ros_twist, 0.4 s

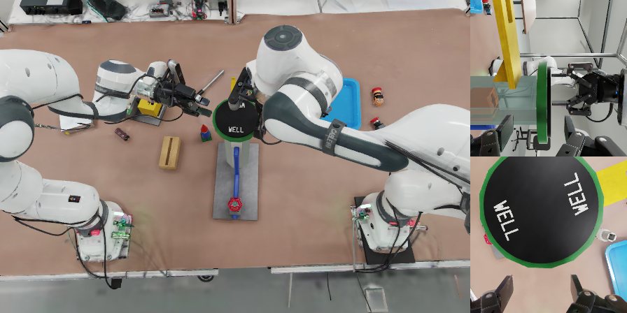R 198 -76 365, 0 0 -100, 92 -39 0, 67. L 277 97 342, -41 -91 1, 0 1 100, 60. Camera -194 11 1120, 37 1 -93, -3 -100 -2

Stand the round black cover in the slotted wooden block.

right_twist: {linear: {x: 0.000, y: 0.002, z: -0.001}, angular: {x: 0.00, y: 0.00, z: 0.00}}
right_gripper: {position: 0.068}
left_twist: {linear: {x: 0.000, y: 0.000, z: 0.000}, angular: {x: 0.00, y: 0.00, z: 0.01}}
left_gripper: {position: 0.060}
